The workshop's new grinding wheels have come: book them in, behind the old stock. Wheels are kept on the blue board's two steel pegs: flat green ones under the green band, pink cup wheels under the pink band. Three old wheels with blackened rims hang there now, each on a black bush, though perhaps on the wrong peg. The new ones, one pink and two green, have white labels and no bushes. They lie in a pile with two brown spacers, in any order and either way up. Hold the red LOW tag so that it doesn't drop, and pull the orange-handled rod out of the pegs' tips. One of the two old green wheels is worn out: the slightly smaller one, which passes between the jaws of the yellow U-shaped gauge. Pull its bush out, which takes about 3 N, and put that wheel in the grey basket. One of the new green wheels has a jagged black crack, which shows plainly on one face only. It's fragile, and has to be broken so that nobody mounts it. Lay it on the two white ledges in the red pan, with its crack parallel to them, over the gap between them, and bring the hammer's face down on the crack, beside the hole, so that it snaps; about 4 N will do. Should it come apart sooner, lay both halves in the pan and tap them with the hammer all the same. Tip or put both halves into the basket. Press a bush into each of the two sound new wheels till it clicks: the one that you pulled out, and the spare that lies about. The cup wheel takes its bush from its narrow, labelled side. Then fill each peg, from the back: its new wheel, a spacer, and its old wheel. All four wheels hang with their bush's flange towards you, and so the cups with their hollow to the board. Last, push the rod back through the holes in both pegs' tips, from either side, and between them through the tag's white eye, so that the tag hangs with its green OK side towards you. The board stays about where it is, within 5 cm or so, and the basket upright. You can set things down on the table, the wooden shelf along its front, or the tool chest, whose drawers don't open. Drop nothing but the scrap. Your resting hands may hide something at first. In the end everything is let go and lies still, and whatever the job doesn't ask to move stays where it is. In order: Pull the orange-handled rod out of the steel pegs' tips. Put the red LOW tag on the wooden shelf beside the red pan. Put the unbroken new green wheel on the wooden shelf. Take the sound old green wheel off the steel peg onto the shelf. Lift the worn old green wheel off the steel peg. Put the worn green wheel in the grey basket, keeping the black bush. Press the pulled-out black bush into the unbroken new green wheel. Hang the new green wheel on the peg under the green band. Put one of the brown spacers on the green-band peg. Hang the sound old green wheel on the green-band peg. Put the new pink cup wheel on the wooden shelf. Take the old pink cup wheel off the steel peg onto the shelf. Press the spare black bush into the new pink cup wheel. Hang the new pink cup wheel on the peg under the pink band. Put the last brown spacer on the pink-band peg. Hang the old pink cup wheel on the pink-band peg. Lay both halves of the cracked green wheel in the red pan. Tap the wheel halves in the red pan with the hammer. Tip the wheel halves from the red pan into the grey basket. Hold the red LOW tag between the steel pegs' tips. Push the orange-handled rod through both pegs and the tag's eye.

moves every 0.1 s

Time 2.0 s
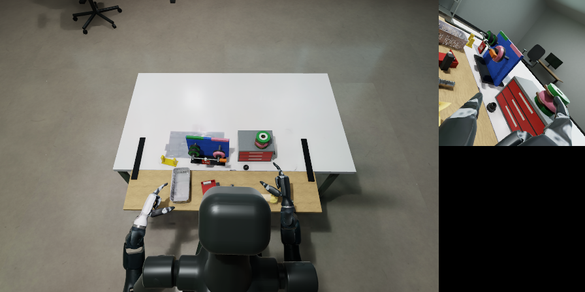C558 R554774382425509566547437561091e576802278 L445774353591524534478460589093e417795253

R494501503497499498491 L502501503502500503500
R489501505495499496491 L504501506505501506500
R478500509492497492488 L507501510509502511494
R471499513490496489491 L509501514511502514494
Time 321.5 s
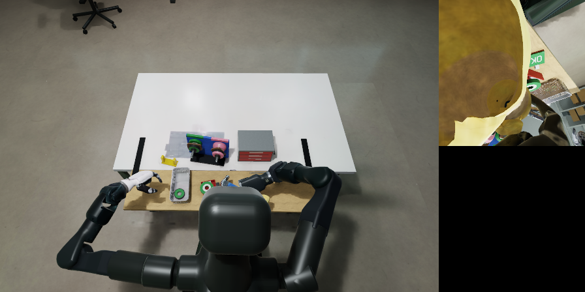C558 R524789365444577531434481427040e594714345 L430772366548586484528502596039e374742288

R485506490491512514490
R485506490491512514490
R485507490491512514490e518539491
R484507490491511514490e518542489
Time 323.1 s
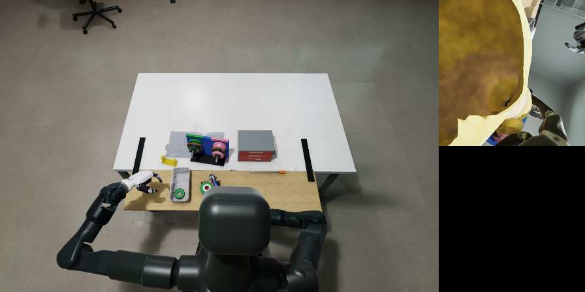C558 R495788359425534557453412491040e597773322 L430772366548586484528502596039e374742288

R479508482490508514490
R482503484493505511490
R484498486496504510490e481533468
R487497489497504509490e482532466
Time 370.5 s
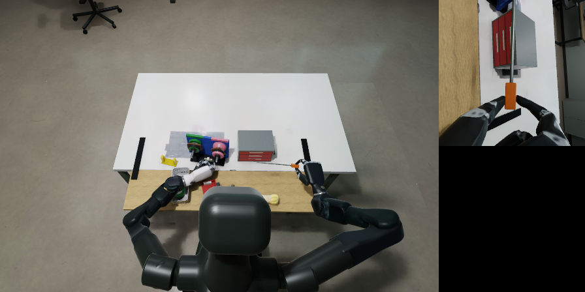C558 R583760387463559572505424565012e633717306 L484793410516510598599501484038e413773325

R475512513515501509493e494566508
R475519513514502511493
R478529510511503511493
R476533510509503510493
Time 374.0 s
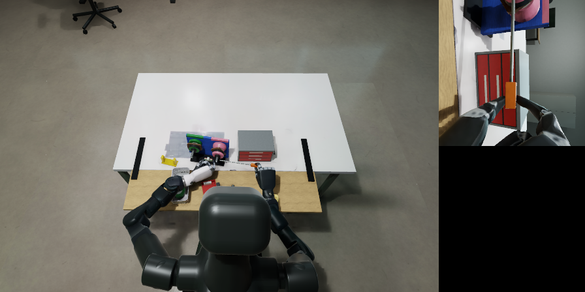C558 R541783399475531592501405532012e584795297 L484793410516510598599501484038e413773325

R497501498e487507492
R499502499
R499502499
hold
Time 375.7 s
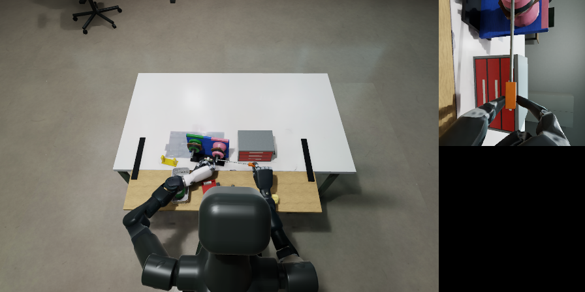C558 R538783400476530592502405531012e572799294 L484793410516510598599501484039e413773325

R493501500
R496499500499498499493
R498498500499496498493
Re498501499
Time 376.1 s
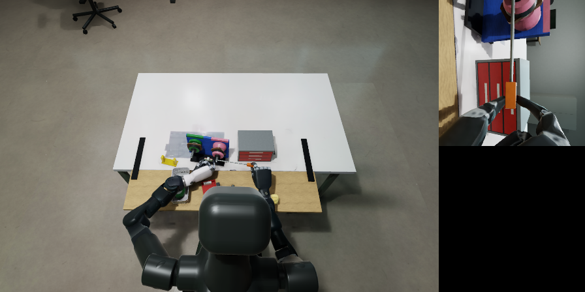C558 R537783400474531591501406533012e571800293 L484793410516510598599501484039e413773325

Re495501498
hold
R498501499
hold
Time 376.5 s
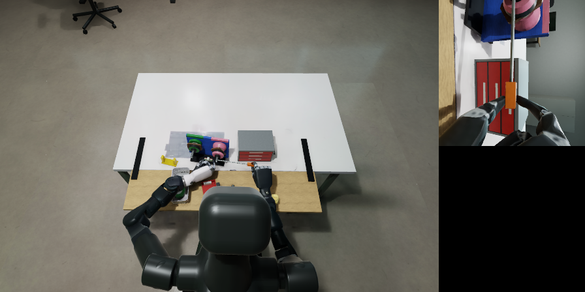C558 R537783400473531591500405532012e571800293 L484793410516510598599501484039e413773325

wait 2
R498500500
R495500501500501501493
R489501502
R484500502
R487500501
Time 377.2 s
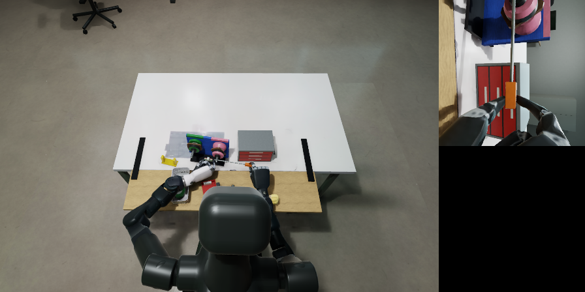C558 R534783400474531591501406533012e567800293 L484793410516510598599501484039e413773325

R487500501501500501493e484501501
R488500502e483501500
R488501502
R490500502
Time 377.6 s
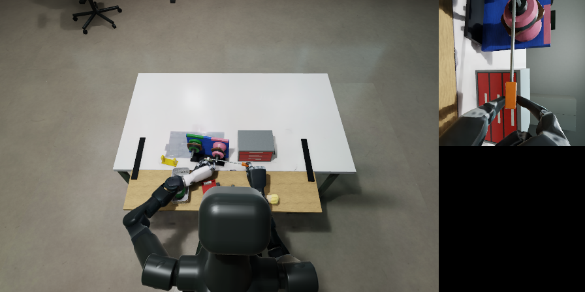C558 R530784401474531591502405533012e563800294 L484793410516510598599501484039e413773325

R491500502
R493500502
R493500501
R493499501
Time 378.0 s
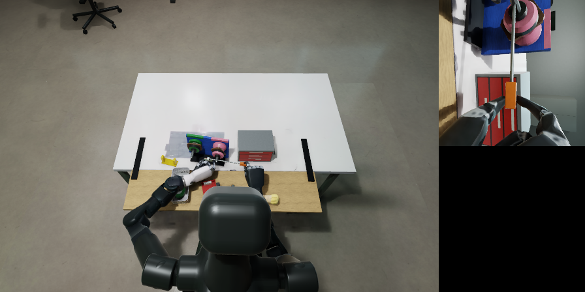C558 R528784401474531591502405533012e561800294 L484793410516510598599501484039e413773325

R494499501e490500500
R495499501e491500499
R497500501
hold
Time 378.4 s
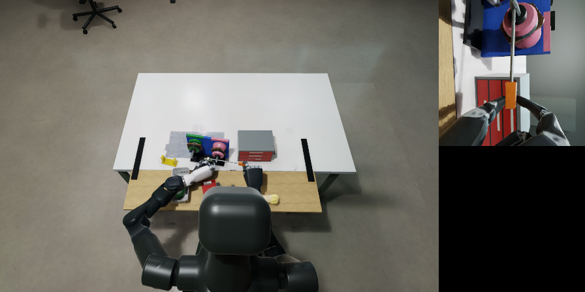C558 R526784402474531592502405532012e559800294 L484793410516510598599501484039e413773325

hold
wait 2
R495499501
R489499502
R479499503
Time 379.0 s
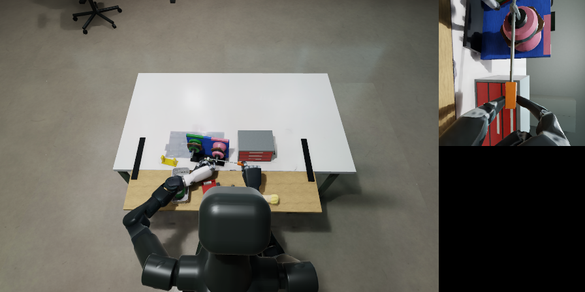C558 R524784402474531592502405532012e557800295 L484793410516510598599501484039e413773325

R474499503
R479499503
R481499502
R483499502
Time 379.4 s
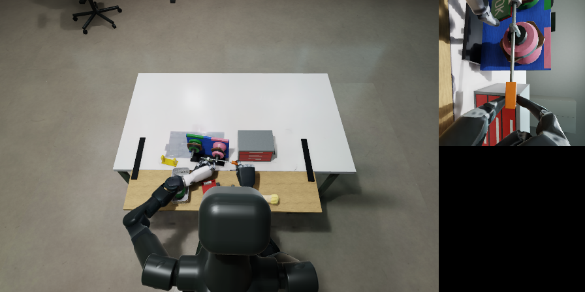C558 R517784403474531592502405532012e552799297 L484793410516510598599501484039e413773325

R483499502
R486499502
R489499501
R490499501
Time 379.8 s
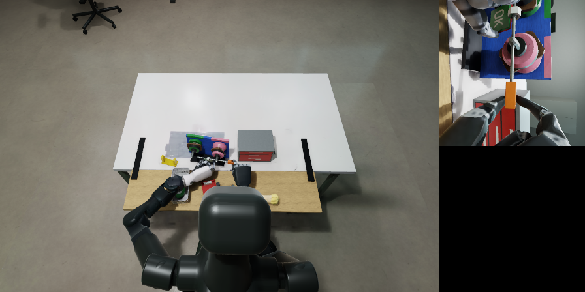C558 R513784404474531591502405533012e549798298 L484793410516510598599501484039e413773325

R490499501
R490499501
R491499501
R494499501
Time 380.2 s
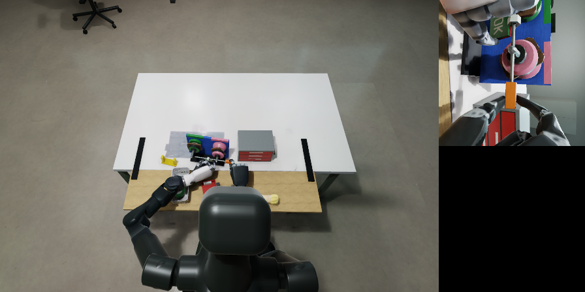C558 R510784405474531591502405533012e547797299 L484793410516510598599501484039e413773325

R497499500
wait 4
R498499500
hold
hold
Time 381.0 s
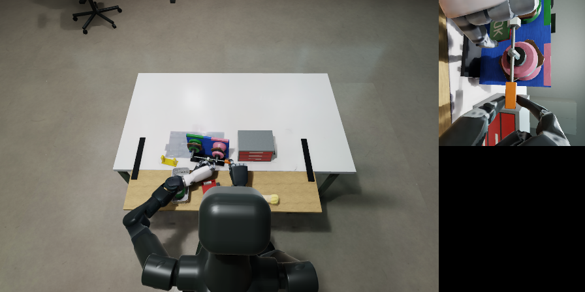C558 R509784405474531591502405533012e546797299 L484793410516510598599501484039e413773325

R497499501
R496499501
R493499501
R492500501
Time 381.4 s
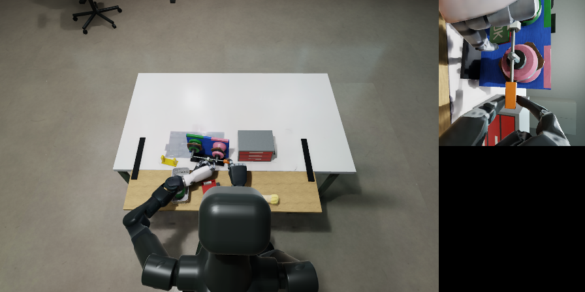C558 R507784405474531591502405532012e546797300 L484793410516510598599501484039e413773325

R492499501
R493499501
R497499501499498499493
R500498502499496498493
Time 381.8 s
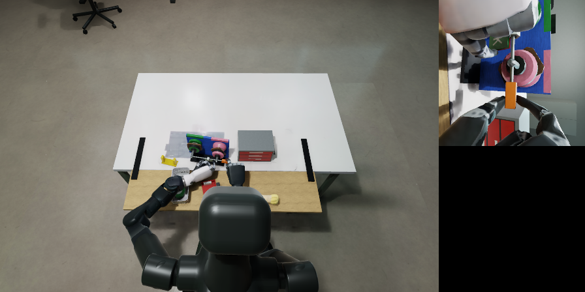C558 R505784405473531591501406533012e544796300 L484793410516510598599501484039e413773325

R502499502499497498493
hold
hold
hold
hold
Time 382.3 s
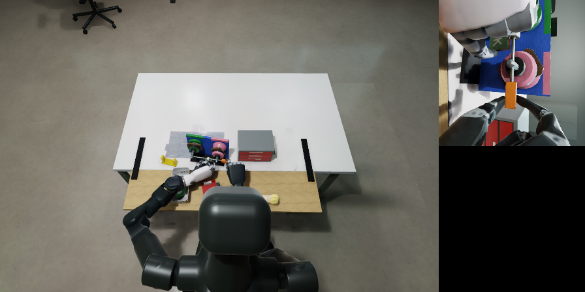C558 R505783406472532590500406533012e546796301 L484793410516510598599501484039e413773325

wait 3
R496500500500501501493
R493501500
R492500501
R492501501500501501493
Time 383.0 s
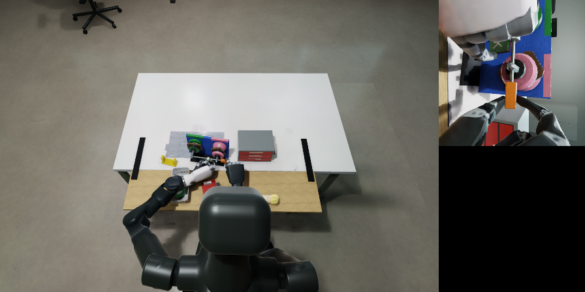C558 R504784406471532590500406533012e545796301 L484793410516510598599501484039e413773325

R492501500
R492500500500502501493
R495500500501502500525
R497500500501501500525
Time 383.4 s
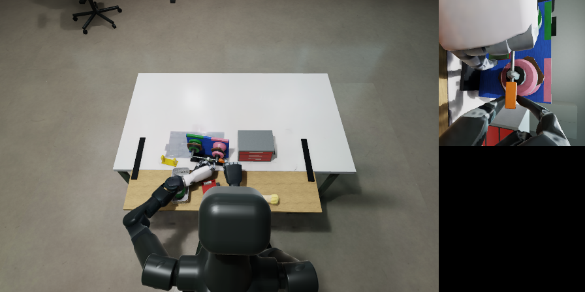C558 R502784406472532591501406533019e542795302 L484793410516510598599501484039e413773325

R500500500500501500514
R500499500500501500505
hold
hold
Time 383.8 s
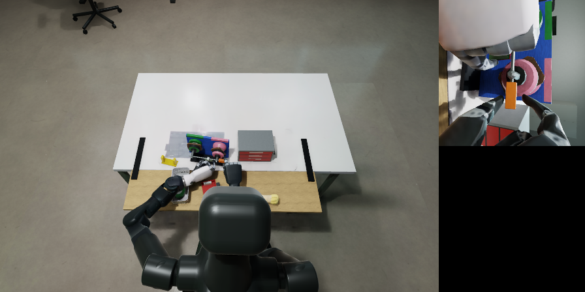C558 R502784406473532591501406533025e542795302 L484793410516510598599501484039e413773325

hold
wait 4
R504499497 L500500500500500500523
R508499494 L500500500500500500523
R516497488499499500500 L500500495500500500518
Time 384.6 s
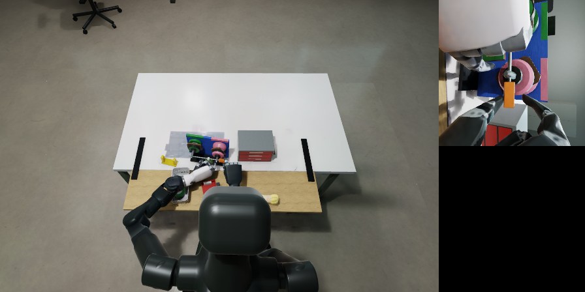C558 R502782405473531591502405533025e542795301 L484793410516510598599501484047e413773325

R523497482 L499500490500500500505
R532497481494499500500 L497501481499500500500
R537500481489498500500 L494502475e488509477
R527500486493498500500 L494503481e492510480
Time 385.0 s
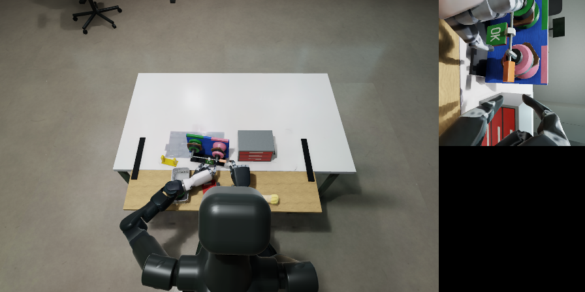C558 R512779398470538587502409541025e550800293 L484792403516511598599500484049e409775320

R529499488492498499500 L492501484496497497500
R532501487486496499500 L490499483493496496500
R529496488490497499500 L491498485494497496500
R532495489491497499500e519502494 L489498489492496495500
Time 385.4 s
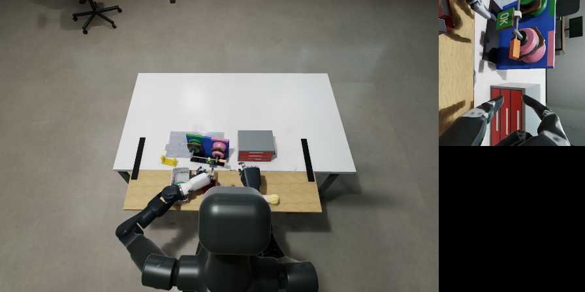C558 R522779394466552578499416555025e559801290 L481792398513518598599493488049e406777314

R533496487487496499500e520501497 L487497490489494493500
R528495489490498500500 L489497492492496495500
R529493489491497499500 L488497492491496495500
R532495487487495499500 L486496492488494493500
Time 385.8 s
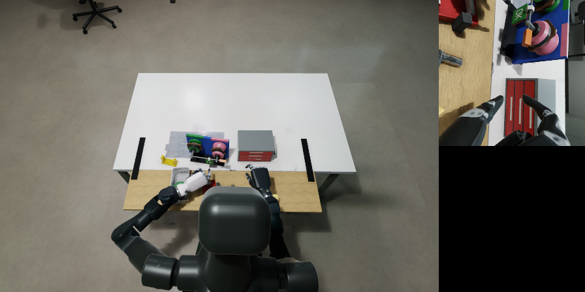C558 R531779388460565565496428569025e565801290 L477791395508531595599483497049e402776311

R530495491491497498500 L489495494492495495500
R532491492492498498500e521495509 L489496493492495495500
R533493489487496499500e522493513 L487496491488494493500
R527491492491497499500 L489496492491496495500
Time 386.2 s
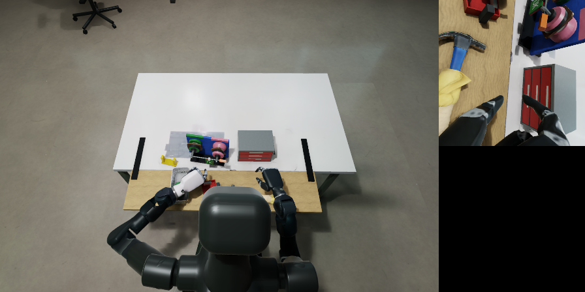C558 R543778383457575551493441580025e574799293 L473789393504544590597475508049e399775308

R529490493492497498500 L488495493492496495500e487488495
R532492489487496499500 L487496491489494493500e486486495
R530492493491498498500e525488514 L488496494492495496500
R532490494492498497500e529485513 L489494493492496495500
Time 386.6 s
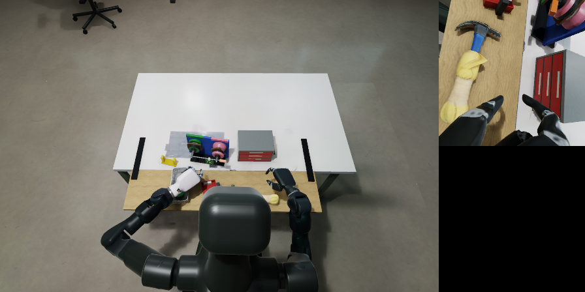C558 R553776378455582537489454588025e585795297 L469787390502556583593469518049e395771306

R532492490487496499500 L487495491489494493500
R527493493490497498500 L488496493492495495500
R533491494491498497500 L489496493492496495500e489488496
R534492489487496499500e551469503 L488496491488495493500e488485496
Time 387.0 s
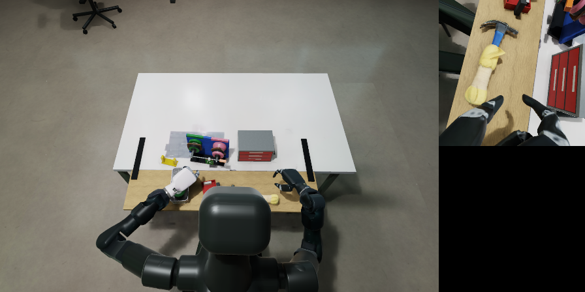C558 R561774373452585519483469594026e597788300 L464786387503567574588463530049e392769304

R530493493490497498500e549470499 L488495494492495496500
R538494493490498495500 L489494494492495495500
R538493489487497497500 L487493493489494492500
R531494492490498498500e538468496 L488495495492495495500
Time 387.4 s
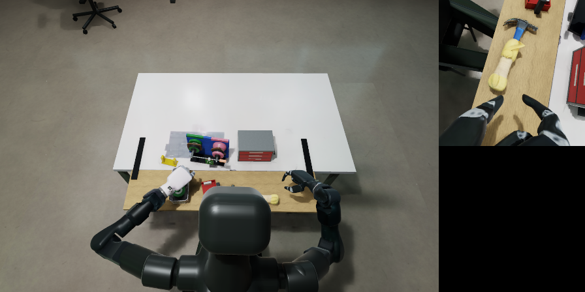C558 R572773368451587502478485596026e612778299 L460784385504577564582461542050e389765302

R534493493490498497500e539464494 L487495494491495495500
R537494489486497497500 L486494490487494492500
R534494492489499497500 L481492490487492492500
R527494495493499497500 L481492491487492492500
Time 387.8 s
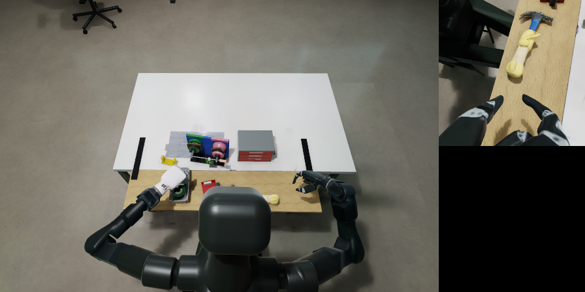C558 R583771365452587488476499597026e623767297 L456782382507586551575461554050e386762300

R514497497496499498500e519476493 L482493490486492492500
R506498499e515480493 L481493491486492492500
R504498499 L481492491487492491500
R504498499 L481492491487492491500
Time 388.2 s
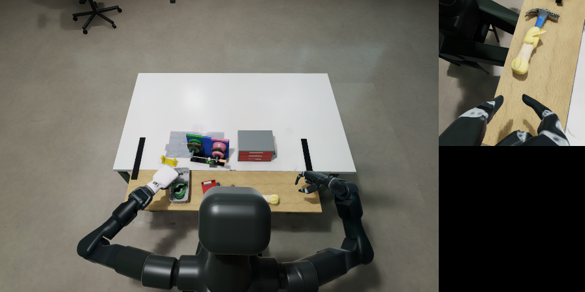C558 R585771364453587484474504596026e628760295 L449780378515593533563465569050e382757297

Re510486494 L481493490486492492500
Re512483493 L481493490486492492500
R504500499 L481493491486492492500
R502499500 L480494491486491492500
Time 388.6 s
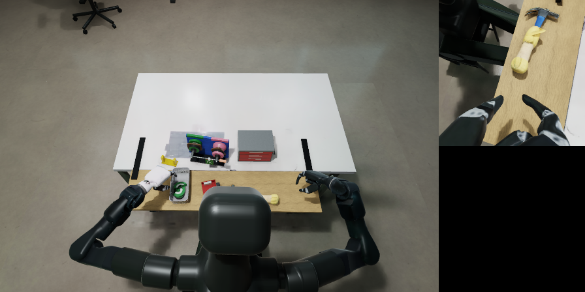C558 R586771364454587484474503596026e630756294 L444777373525596515552474581050e379751294

Re509484494 L480494492486491492500
Re512480493 L480494491486492492500
R503500499 L481494492486492492500
R502499500 L482495493488493493500
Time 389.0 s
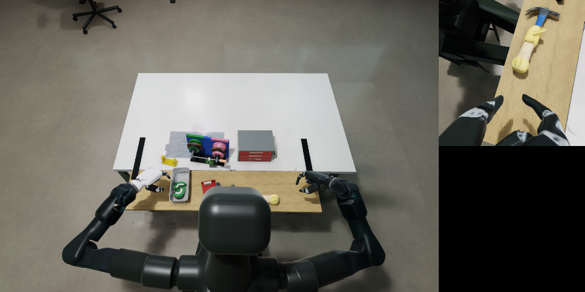C558 R586771364454587484474504596026e633752292 L437774369538593496539488591050e376745291

L486496495491494496500
R498501500e508484496 L488497495493495497500
Re508483496 L491497495494496496500
R503500500 L491498496494496496500
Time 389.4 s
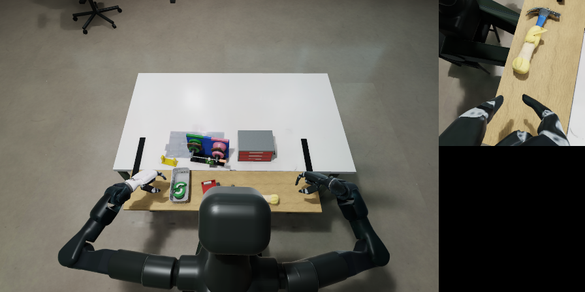C558 R586772364453587483474505597026e634749291 L433773367544589490533495594050e375743289

R500497501 L491499496494497497500
L493499498495498498500
L494498498496498498500
Re504489498 L494497497495497497500
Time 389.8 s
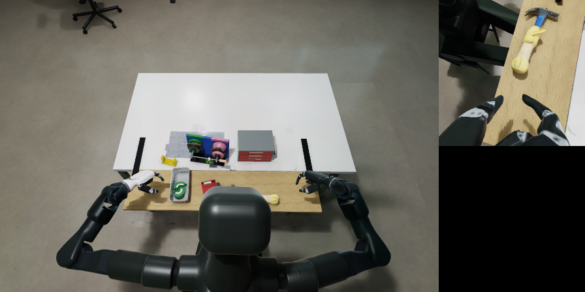C558 R585771364453587484474504597026e635748291 L431772366547587485530501595050e374741288

Re504490498 L495498498497498499500
R502500500 L497500499
hold
hold
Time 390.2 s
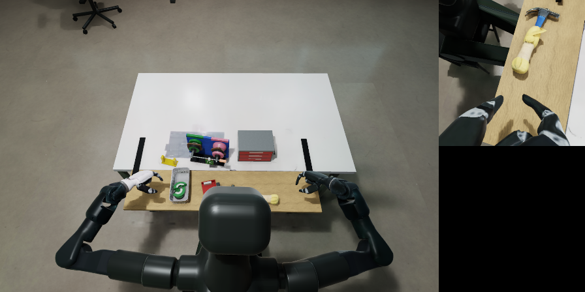C558 R586771364453587484474504597026e636746291 L430772366548586484529502596050e374740288

hold
hold
hold
hold
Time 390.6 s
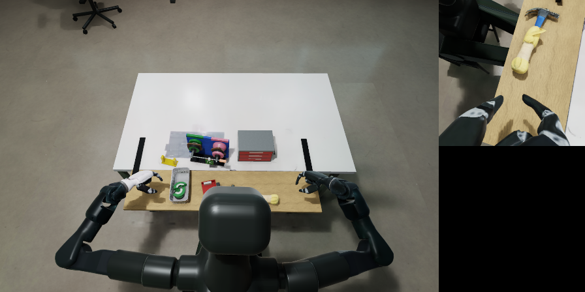C558 R586771364453587484474504597026e636746291 L430772366548586484528502596050e374740288

hold
hold
hold
hold
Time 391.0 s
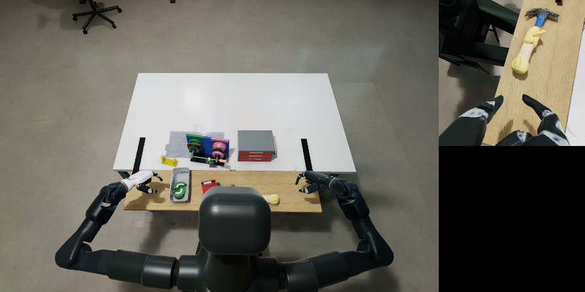C558 R585771364453587484474504597026e636746291 L430772366548586484528502596050e374740288

hold
hold
hold
hold
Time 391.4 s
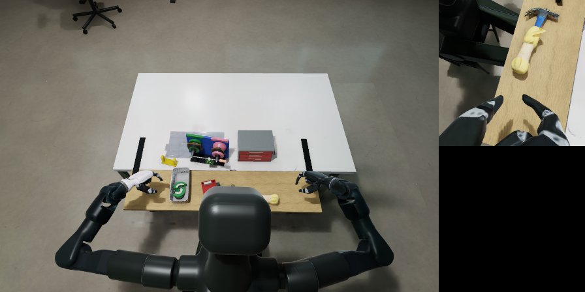C558 R585771364453587484474504597026e636746291 L430772366548586484528502596050e374740288

hold
hold
hold
